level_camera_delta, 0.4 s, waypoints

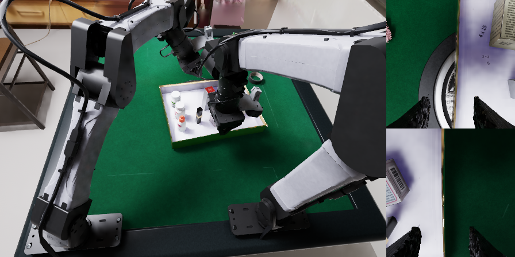R 111 469 318, 4 100 -3, 26 -4 -97, 44. L 45 465 543, 48 87 13, 28 -1 -96, 39. Camera 557, 6 84 55, 100 -7 0

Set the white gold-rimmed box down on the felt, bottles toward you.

R495494498503502504501 L511502498499503496501
